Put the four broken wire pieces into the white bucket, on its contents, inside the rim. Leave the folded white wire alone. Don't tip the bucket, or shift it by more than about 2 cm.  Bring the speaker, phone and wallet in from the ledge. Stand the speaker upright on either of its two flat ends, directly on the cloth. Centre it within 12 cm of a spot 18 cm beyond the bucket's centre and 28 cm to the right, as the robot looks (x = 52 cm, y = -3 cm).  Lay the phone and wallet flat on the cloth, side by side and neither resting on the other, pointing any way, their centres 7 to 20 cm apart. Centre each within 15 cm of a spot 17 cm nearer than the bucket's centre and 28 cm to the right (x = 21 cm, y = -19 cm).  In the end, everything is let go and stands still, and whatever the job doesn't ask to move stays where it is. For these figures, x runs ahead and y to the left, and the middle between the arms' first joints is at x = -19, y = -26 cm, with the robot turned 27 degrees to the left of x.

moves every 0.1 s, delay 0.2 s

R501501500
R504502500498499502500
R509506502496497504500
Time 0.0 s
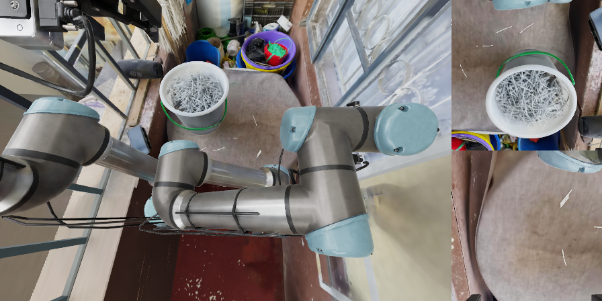C567 R566625326503587549400502503088 L460550330500588547400498505088

R514511506494495506500
R518518514491494507500
R520525526490493508500
R517533541488493507500
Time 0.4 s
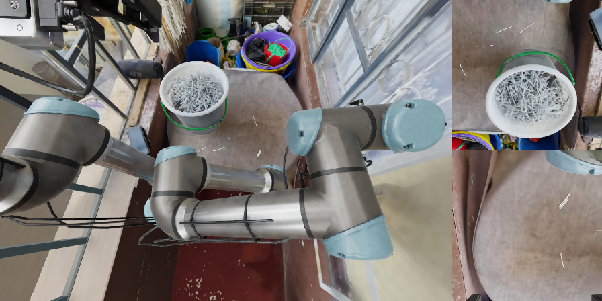C567 R568626326500589546400500500088 L460550330500588547400498505088

R510541555487493506500
R500547566488494504500
R489550572489494502500
R480550571490495500500
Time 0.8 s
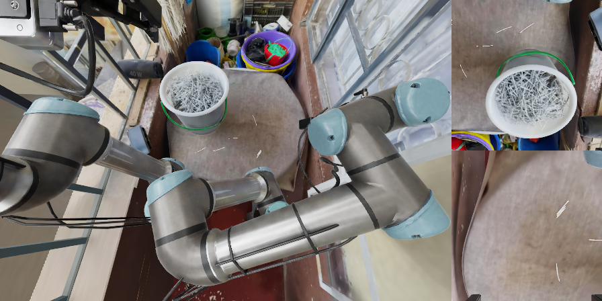C567 R572633334492592537400493495088 L460550330500588547400498505088

R475545563492496500500
R476535548494497499500
R482524532497498499500
R488514518
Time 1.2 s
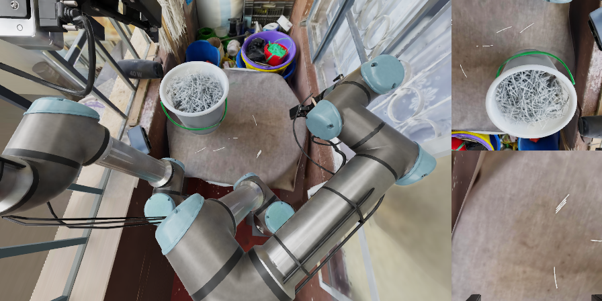C567 R569644351489595529401492491088 L460550330500588547400498505088

R493508509
R497504504
R498502502
hold
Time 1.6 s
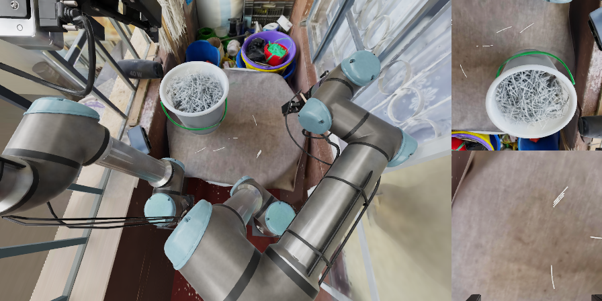C567 R565649356490596527401492490088 L460550330500588547400498505088

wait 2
R501503504499500500500
R502511515497499500500
R503524531495498500500
R501540551492496500500
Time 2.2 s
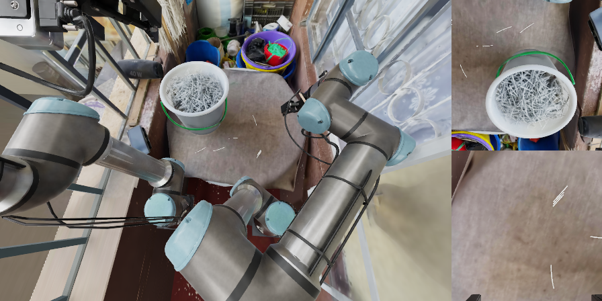C567 R565649357490596527401492490088 L460550330500588547400498505088

R496559570490495499500
R486579586488493497500
R473600595487492496500
R474582575490494496500
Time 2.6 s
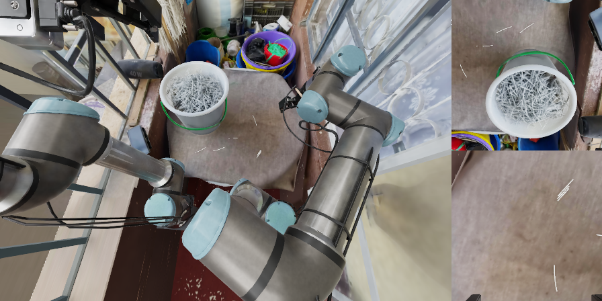C567 R565658368489597521401492488088 L460550330500588547400498505088

R462595575490494495500
R451605570490493494500
R459585554492495495500
R450594551492494494500
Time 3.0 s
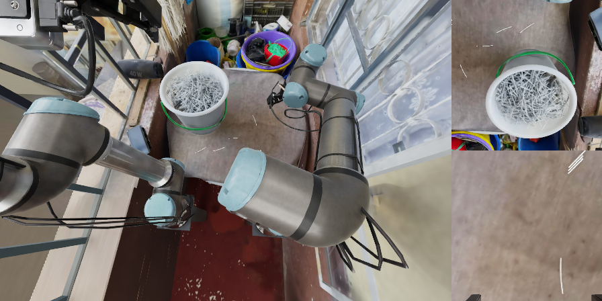C567 R559680388492599511402493483088 L460550330500588547400498505088

R447594543493495494500
R447591537494495494500
R455576527495496495500
R468553517497497496500
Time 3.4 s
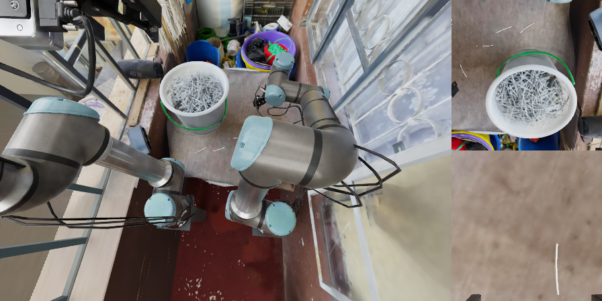C567 R547702400496600503402497478088 L460550330500588547400498505088

R481532510498498498500
R490516505
R495507503
R498503502
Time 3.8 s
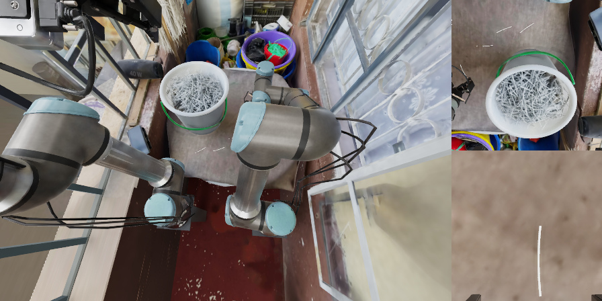C567 R538717405499600500403499476088 L460550330500588547400498505088

hold
hold
hold
hold
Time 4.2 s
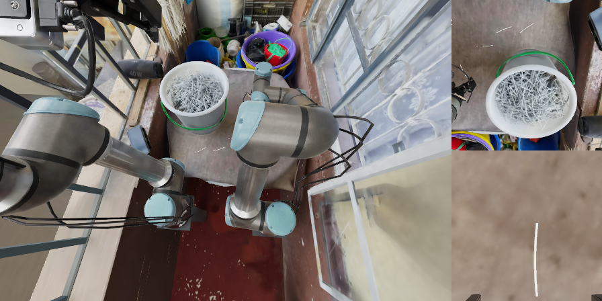C567 R537718406500600500403500475088 L460550330500588547400498505088

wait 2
R501503496500500500460
R501506493500500500460
R502508490500500500460
R502510489
R503509489500500500460
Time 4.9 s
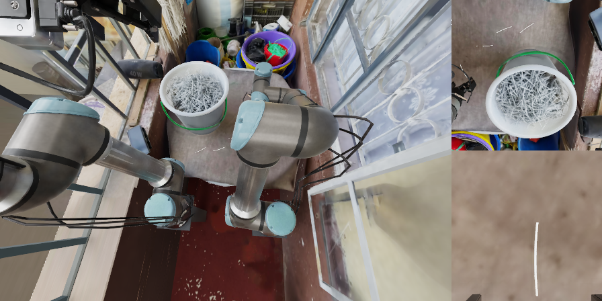C567 R537719405500600500403500475079 L460550330500588547400498505088

R502507491500500500460
R502507491500500500467
R502506492500500500467
R502506492500500500482
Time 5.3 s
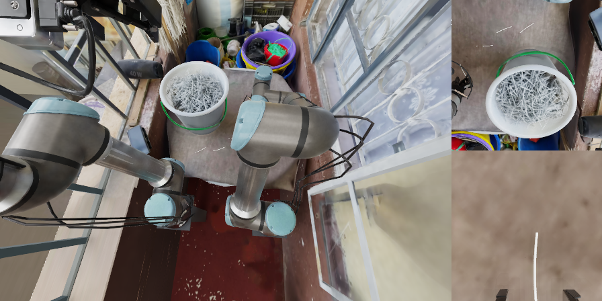C567 R537721403500600500403500475040 L460550330500588547400498505088

R502506492
R502506493
R502505493
R502504494
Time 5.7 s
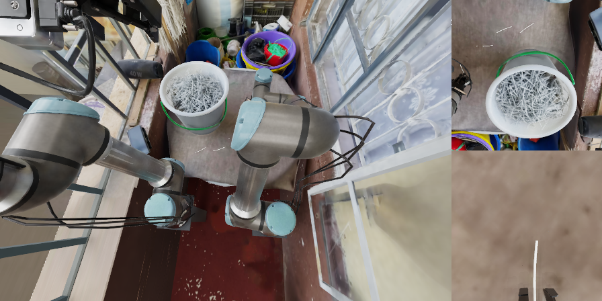C567 R538723401500600500403500475015 L460550330500588547400498505088

R502504494
R502503495
R501503495
R501503496
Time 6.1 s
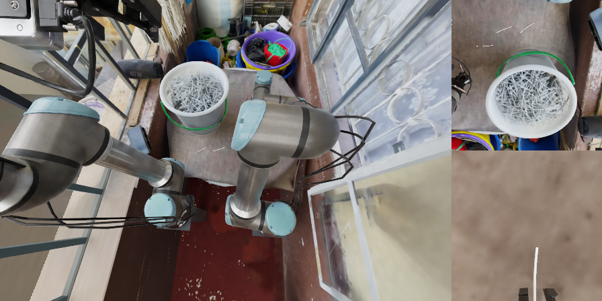C567 R538724400500600500403500475015 L460550330500588547400498505088

R501502497
R501502497
R501502497
R501503497
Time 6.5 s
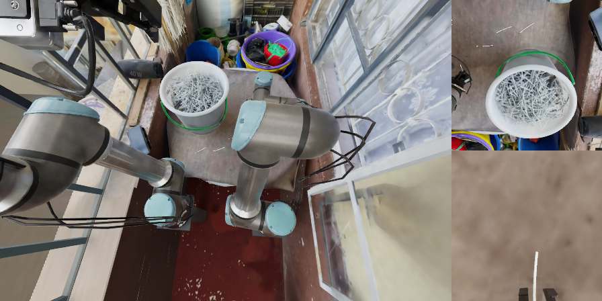C567 R538725399500600500403500475015 L460550330500588547400498505088

R501503497
R501503498
R501504498
R501504498
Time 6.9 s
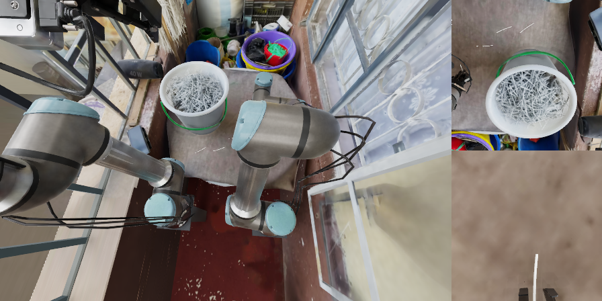C567 R538725399500600500403500475015 L460550330500588547400498505088

R501504498
R501505498
R501504499
R501503499
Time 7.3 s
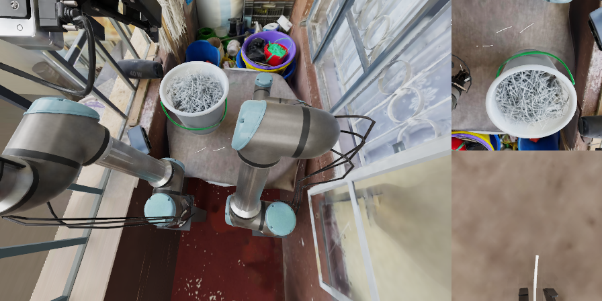C567 R538726399500600500403500475015 L460550330500588547400498505088

R501502499
R501502499
R501502498
R501502498
R501502498
R500502498
R500502498
R500502498
R500502498
R500502498
R500502498
R500502498
R500502498500500500486
R501502498500500500486
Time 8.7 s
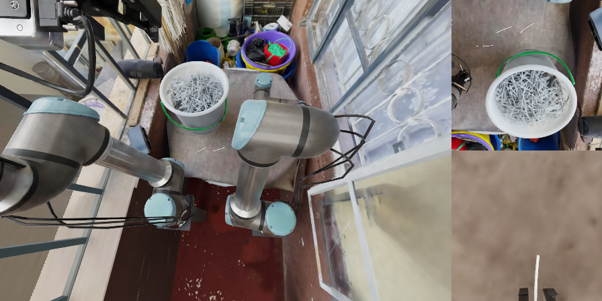C567 R538726399500600500403500475015 L460550330500588547400498505088

R500502498500500500486
R500502498
R500499498
R500499498
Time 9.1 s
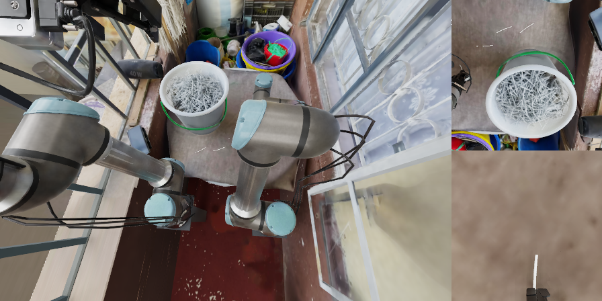C567 R538726399500600500403500475003 L460550330500588547400498505088

R500499498
R500499498
R500499498
hold
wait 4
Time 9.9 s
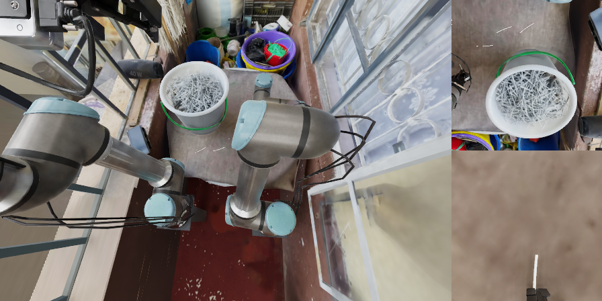C567 R538726398500600500403500475003 L460550330500588547400498505088

hold
R498495503500501500498
R493481509500505500498
R485459517500509500498
R474431524501515500498
R463404527501520500498
R453378525501524500498
R460399517501520500498
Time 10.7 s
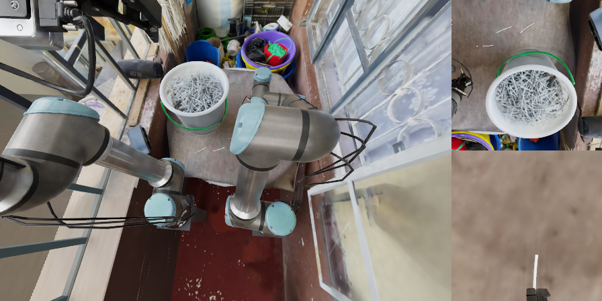C567 R535718401500600500402500482003 L460550330500588547400498505088

R455384509501522500498
R451373498501524500498
R460397495501519500498
R456386485501521500498
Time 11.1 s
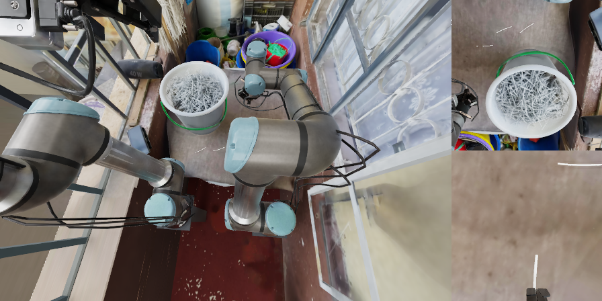C567 R525692406500600501400500500003 L460550330500588547400498505088

R456383475501521500498
R465407478501516500498
R466407471501516500498
R470418470501514500498
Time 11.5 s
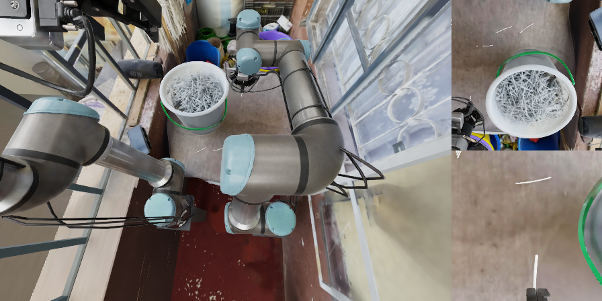C567 R515664404500600501402500518003 L460550330500588547400498505088

R476432473500512501498
R483452480500509501498
R489470487500505500498
R493484493
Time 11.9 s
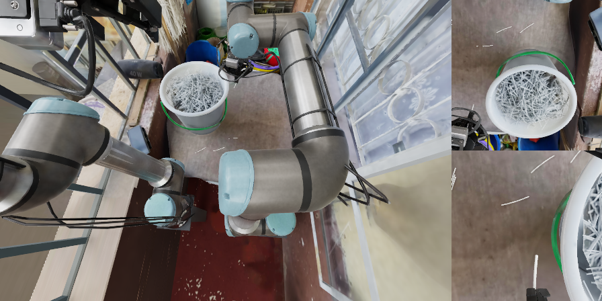C567 R508644397500600502404500530003 L460550330500588547400498505088

R496492497
R498496499
R499498499
R499498500
